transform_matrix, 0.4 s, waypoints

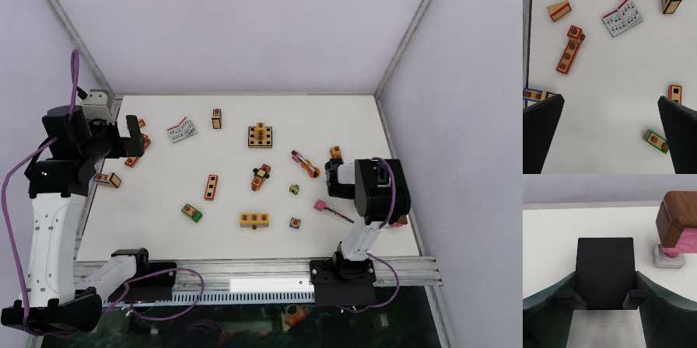R 229 -459 42, -4 -97 -26, -100 3 1, 51. L 289 299 322, 87 -4 -50, -5 -100 0, 87. Camera -154 -36 928, 48 -3 -88, -2 -100 2
right matrix: 0.006 -0.999 -0.036 0.229 -0.260 0.033 -0.965 -0.459 0.966 0.015 -0.259 0.042; gripper: 0.051
left matrix: 0.497 -0.045 0.867 0.289 -0.022 -0.999 -0.039 0.299 0.867 0.000 -0.497 0.322; gripper: 0.087

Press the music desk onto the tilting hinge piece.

right matrix: 0.039 -0.914 0.404 0.263 -0.303 -0.396 -0.867 -0.371 0.952 -0.088 -0.293 0.116; gripper: 0.010
left matrix: 0.496 -0.047 0.867 0.289 -0.024 -0.999 -0.040 0.299 0.868 -0.001 -0.496 0.322
